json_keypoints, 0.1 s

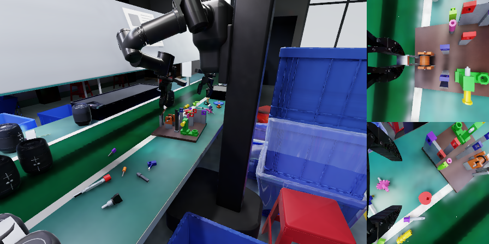R 136 -301 156, 17 25 -95, 82 -57 0, 105. L 285 41 165, 18 2 -98, -12 99 0, 24. Camera -341 1039 533, 40 -83 -38, -90 -43 0
{"right": {"points": [115.1, -331.5, 270.4, 84.3, -265.3, 156.5, 187.1, -336.6, 156.0]}, "left": {"points": [263.5, 38.1, 283.3, 282.8, 62.5, 165.3, 287.9, 18.7, 165.3]}}

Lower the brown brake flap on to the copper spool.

{"right": {"points": [115.1, -331.5, 270.6, 84.2, -265.3, 156.6, 187.1, -336.6, 156.1]}, "left": {"points": [252.6, 36.3, 279.1, 268.6, 48.6, 160.4, 270.9, 28.7, 160.4]}}
